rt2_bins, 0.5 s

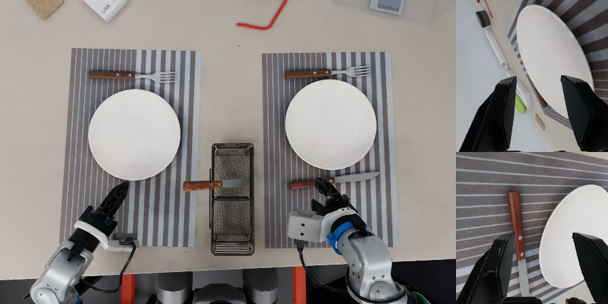R 273 -163 90, 50 22 -84, 85 7 52, 49. L 262 220 86, 79 -38 -48, -32 40 -86, 37. Camera 302 17 713, 7 0 -100, 4 -100 1

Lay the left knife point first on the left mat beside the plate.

0 128 128 128 128 128 128 101 126 86 161 172 106 82 132
